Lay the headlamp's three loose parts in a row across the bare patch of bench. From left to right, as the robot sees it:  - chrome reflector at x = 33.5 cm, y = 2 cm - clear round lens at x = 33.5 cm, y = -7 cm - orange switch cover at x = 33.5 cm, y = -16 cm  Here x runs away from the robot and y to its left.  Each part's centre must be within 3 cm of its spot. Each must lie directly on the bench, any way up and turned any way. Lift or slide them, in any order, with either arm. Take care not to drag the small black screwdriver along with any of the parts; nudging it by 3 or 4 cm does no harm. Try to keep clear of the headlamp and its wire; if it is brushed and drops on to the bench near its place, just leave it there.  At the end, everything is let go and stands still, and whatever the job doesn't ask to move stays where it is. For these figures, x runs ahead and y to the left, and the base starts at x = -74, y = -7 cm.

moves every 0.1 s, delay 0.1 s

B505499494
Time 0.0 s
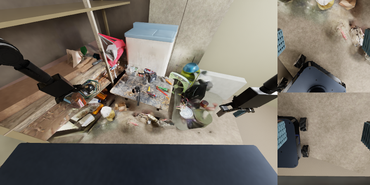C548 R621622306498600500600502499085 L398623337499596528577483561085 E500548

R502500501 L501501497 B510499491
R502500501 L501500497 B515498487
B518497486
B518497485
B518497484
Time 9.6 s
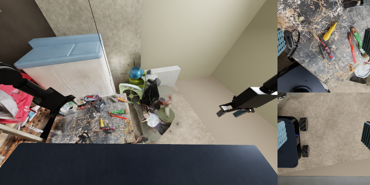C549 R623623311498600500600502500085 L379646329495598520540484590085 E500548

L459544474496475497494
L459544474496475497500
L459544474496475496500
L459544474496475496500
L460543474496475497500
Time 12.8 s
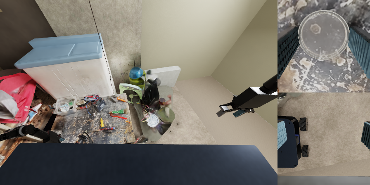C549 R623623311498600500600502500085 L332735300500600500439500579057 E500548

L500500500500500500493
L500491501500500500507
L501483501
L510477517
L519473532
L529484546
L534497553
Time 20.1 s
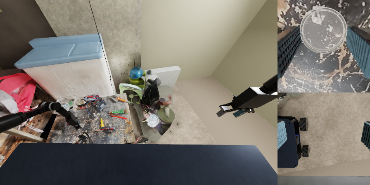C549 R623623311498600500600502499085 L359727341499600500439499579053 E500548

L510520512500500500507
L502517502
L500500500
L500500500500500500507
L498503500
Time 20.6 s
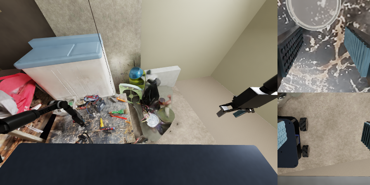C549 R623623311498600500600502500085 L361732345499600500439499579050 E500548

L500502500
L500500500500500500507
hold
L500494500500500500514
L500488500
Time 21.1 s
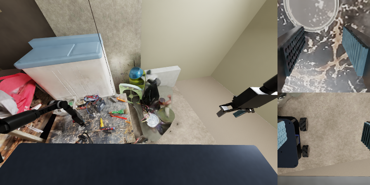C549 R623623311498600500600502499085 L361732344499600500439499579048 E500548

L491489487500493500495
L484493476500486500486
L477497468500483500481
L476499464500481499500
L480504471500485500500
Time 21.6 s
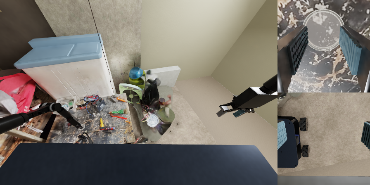C549 R623623311498600500600502499085 L354729332499600500422500562038 E500548

L485508479500489500500
L493511489500494500500
L497512496
L505507506
L508502512
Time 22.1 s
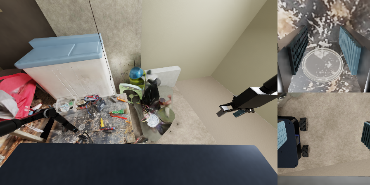C549 R623623311498600500600502499085 L350733327499600500416500554038 E500548

L511500516
L513500519
L512500517
L510500515
L506500509
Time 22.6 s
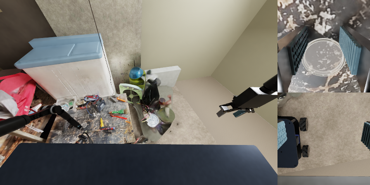C549 R623623311498600500600502499085 L356734336500600500416500554038 E500548

L503500503
hold
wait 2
L500492500
L500484500
L503466500
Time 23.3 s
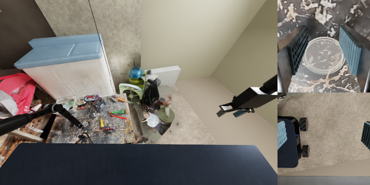C549 R623623311498600500600502499085 L357730337500600500416500554038 E500548

L507451501
L527455503501499500500
L546466504502498499500
L559482505503498499504
L562493506503497499500
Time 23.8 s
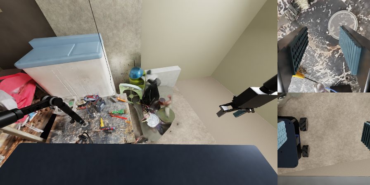C549 R623623311498600500600502499085 L374712339500600503413499550038 E500548

L566497506502498499507
L565498506502498499506
L566498506502498499508
L566497505502498499506
L567497505502498498509
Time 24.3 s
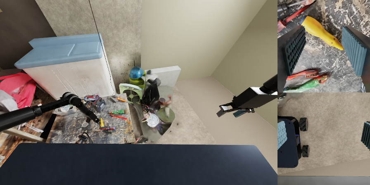C549 R623623311498600500600502499085 L408711341502600506410499544046 E500548

L566497505502498498507
L566497505502498499509
L566498505502498499506
L567498505502498499508
L567497505502498499506
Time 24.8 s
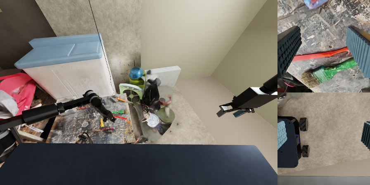C549 R623623311498600500600502499085 L443710344504599510408500538055 E500548

L567499505502498499509
L567502505502498499506
L553518505502498499506
L538532506
L519530504
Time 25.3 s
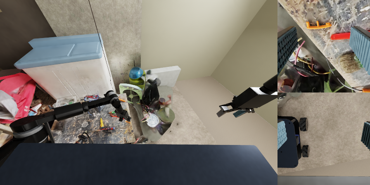C549 R623623311498600500600502499085 L470716348504599513406500534062 E500548

L510522501
L502511501
L501503500
hold
hold
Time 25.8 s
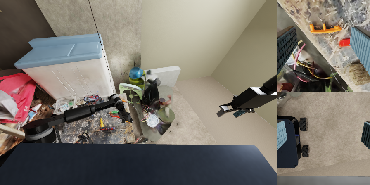C549 R623623311498600500600502499085 L472722348504599513406500534063 E500548

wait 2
L499507504498498501500
L499514508495496502500
L502520507495496501500
L504525505496497500500
L503520502
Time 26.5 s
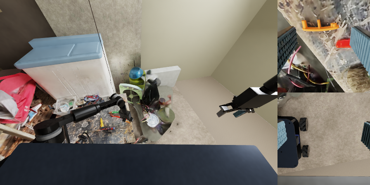C549 R623623311498600500600502499085 L471730352502600507405499530063 E500548

L504512499
L502506499500500500482
L501502500500500500482
L501500500500500500487
hold
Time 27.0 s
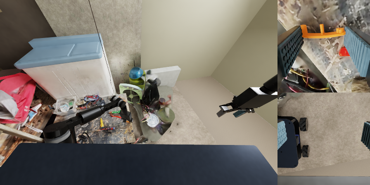C549 R623623311498600500600502499085 L472733352502600507405500530049 E500548

hold
hold
L500495500500500500506
L500491500
L499495499
L499498501
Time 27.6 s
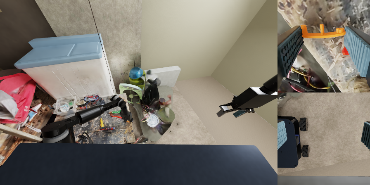C549 R623623311498600500600502499085 L473732351503600507405500530049 E500548

hold
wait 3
L497492499
L494485499
L474482500502500500500
L458480499503500499500
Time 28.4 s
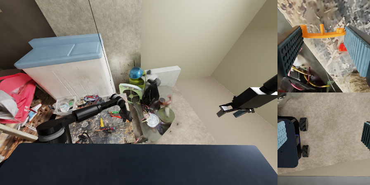C549 R623623311498600500600502499085 L470726350503600507405501530049 E500548

L441489499504500499500
L435497498505499499500
L433501498505499499500
L434501498505500499500
L434500497505500499500
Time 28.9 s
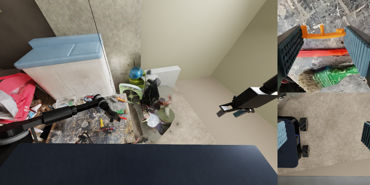C549 R623623311498600500600502499085 L438723350505599516405500530049 E500548

L434500497505499499500
L434500497505499499500
L435500496505499499500
L435500497505499499500
L435501497505499499500
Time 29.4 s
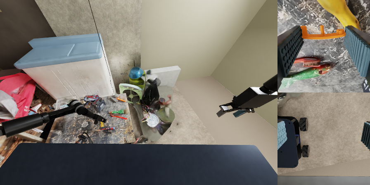C549 R623623311498600500600502499085 L405723349507596525405499530049 E500548

L441504501504499499500
L448507504503499499500
L459512510
L467515515
L484514514
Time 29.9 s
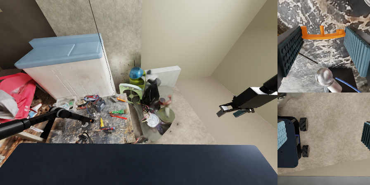C549 R623623311498600500600502499085 L380728352508595530405499530049 E500548

L494512511
L500510508
L501509507
L501505503
hold
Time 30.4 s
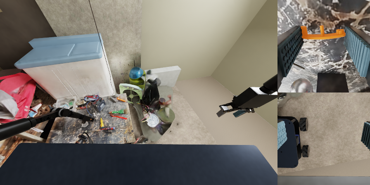C549 R623623311498600500600502499085 L379732356508595530404499530049 E500548

hold
hold
L500500500500500500515
L500500500500500500515
L500494500500500500512
L500489499
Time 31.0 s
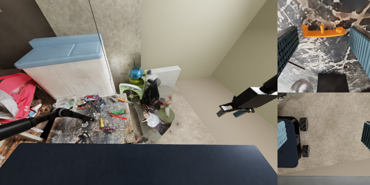C549 R623623311498600500600502499085 L379732356509595530404500529062 E500548

L497476493
L494465487
L482460477501503500500
L474460469501507499500
L462472463502513498496
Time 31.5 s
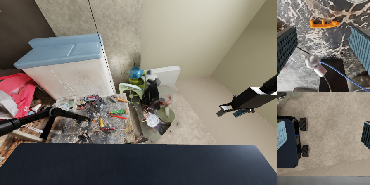C549 R623623311498600500600502499085 L374715347511595530407500536062 E500548

L458485461503518497500
L471494475501509498500
L471497475501509498500
L462497465502517498500
L458497453502518497495
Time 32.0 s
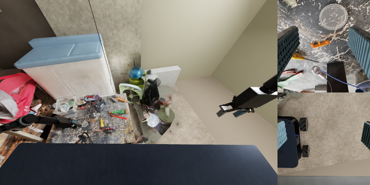C549 R623623311498600500600502499085 L356710331523593529423500563058 E500548

L466498450502520496495
L483500444502520496495
L497501441502520496495
L510506442502521496495
L518510445502521497493
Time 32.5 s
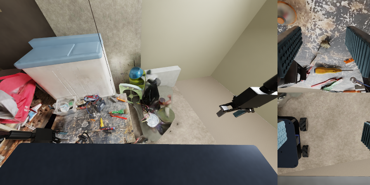C549 R623623311498600500600502500085 L349711302539590520455500589048 E500548

L523522463501513498500
L523532479500505499500
L518527492
L512518499
L505508501
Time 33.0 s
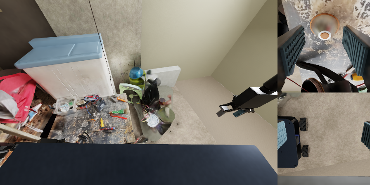C549 R623623311498600500600502499085 L359723291543589515467500594046 E500548

L502502500
hold
hold
L507505503502500494500
L513509506504501488500
L524514508506500481500
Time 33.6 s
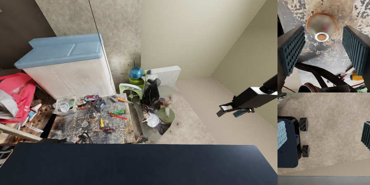C549 R623623311498600500600502499085 L361725292550585518468499595046 E500548

L529518510508500477500
L526515507505499485500
L520511504501499495500
L503505505
L493501508
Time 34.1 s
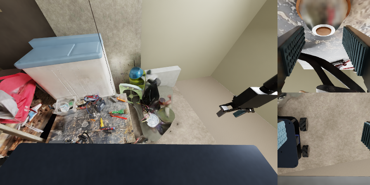C549 R623623311498600500600502499085 L370732295566571523467500594046 E500548

L484499513
L479499516
L482499514
L489499510
L494496503497500507505
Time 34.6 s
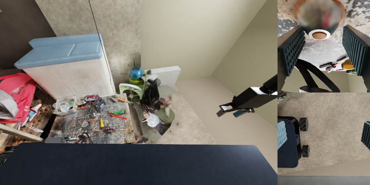C549 R623623311498600500600502499085 L361731302566571524467499594046 E500548

L498494499494499515505
L491487496491498525509
L490484495489498530507
L491484495490500529505
L492489501496501519500
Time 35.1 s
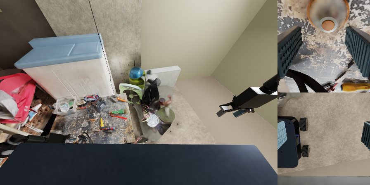C549 R623623311498600500600502499085 L360727299531595510461503592053 E500548

L495491500495502517500
L495492499495500515500
L494491502496502516500
L494492499494500517500
L497495501497502511500
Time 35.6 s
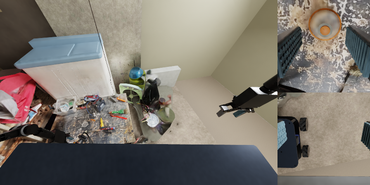C549 R623623311498600500600502500085 L356722299502600501459500591053 E500548

L501498502500502503500
hold
hold
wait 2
L500506500
L500512500
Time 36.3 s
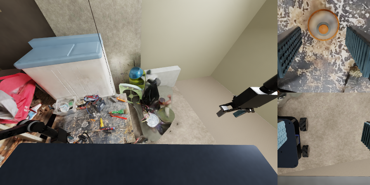C549 R623623311498600500600502499085 L357723299500600500461500592053 E500548

L500520499499499500500
L500526499
L502521500
L502514500
L498507507
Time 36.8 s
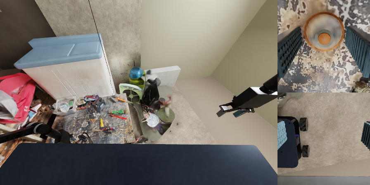C549 R623623311498600500600502499085 L357732299500600500460500592053 E500548

L494502513
L489500526
L484499537
L483499544
L483499546
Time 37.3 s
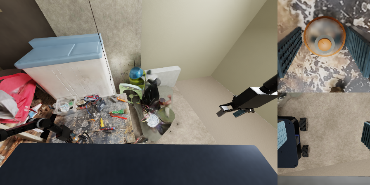C549 R623623311498600500600502499085 L349733313499600500461500592053 E500548

L483499545
L483499543
L489500531
L494500520
L498500509
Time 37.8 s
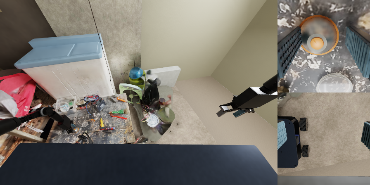C549 R623623311498600500600502499085 L342733332499600500460500592053 E500548

L500500503
hold
hold
hold
L500492500500500500517
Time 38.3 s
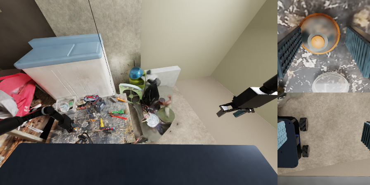C549 R623623311498600500600502499085 L342733332499600500460500592053 E500548

L500484500500500500517
L499466500500500500513
L499452500
L497446501
L498446501
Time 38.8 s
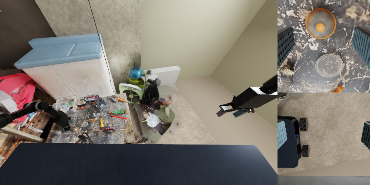C549 R623623311498600500600502499085 L343715332500600499460501592068 E500548

L498461500
L498476500
L499489500
L499497501
hold
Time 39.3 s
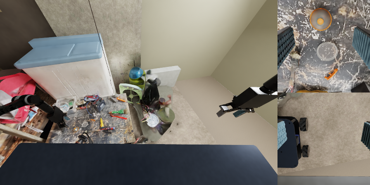C549 R623623311498600500600502499085 L342703333500600500460500592068 E500548

hold
hold
hold
hold
hold
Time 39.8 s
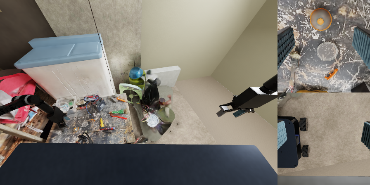C549 R623623311498600500600502499085 L342703333500600500460500592068 E500548

hold
hold
hold
hold
hold
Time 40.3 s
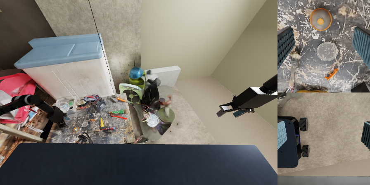C549 R623623311498600500600502499085 L342703333500600500460500592068 E500548

hold
hold
hold
hold
hold
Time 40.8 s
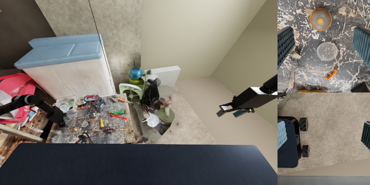C549 R623623311498600500600502499085 L342703333500600500460500592068 E500548

done
